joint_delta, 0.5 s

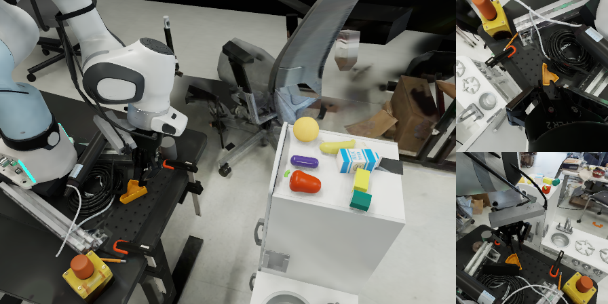R joints 9 -1 2 -168 -28 151 -17, 265 28 68, -17 -27 -95, -82 57 -2, 27. Camera 665 -429 744, -24 66 -72, 94 34 0

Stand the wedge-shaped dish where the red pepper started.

R483544481493432548537493
